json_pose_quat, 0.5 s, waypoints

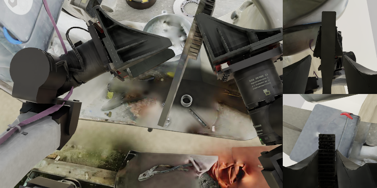R 290 -8 310, 85 45 27, 34 -10 -93, 28. L 253 53 291, 49 -84 24, -32 8 94, 57. Camera -11 20 685, 41 12 -90, 16 -99 -6
{"right": {"position": [0.290, -0.008, 0.310], "rotation": [0.625, -0.555, 0.245, -0.492], "gripper": 0.028}, "left": {"position": [0.253, 0.053, 0.291], "rotation": [0.729, 0.610, 0.089, 0.297], "gripper": 0.057}}

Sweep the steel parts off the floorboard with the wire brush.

{"right": {"position": [0.289, -0.009, 0.315], "rotation": [0.629, -0.549, 0.243, -0.494], "gripper": 0.000}, "left": {"position": [0.250, 0.025, 0.295], "rotation": [0.730, 0.603, 0.080, 0.313], "gripper": 0.056}}
